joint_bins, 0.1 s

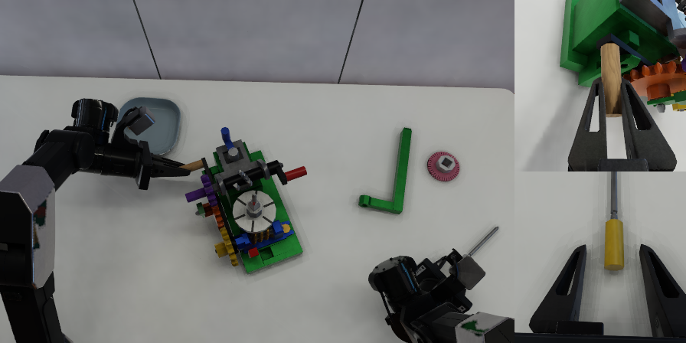R joints 31 92 -17 -7 -57 69, 240 -358 16, 57 -64 -51, -74 -67 1, 45. L joints -5 125 -93 38 -63 30, 401 155 79, 5 -92 -40, -72 -30 62, 15. Camera 71 4 894, 38 1 -93, 3 -100 0

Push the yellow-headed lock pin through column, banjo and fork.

125 129 130 120 129 122 116 128 128 128 128 128 128 0
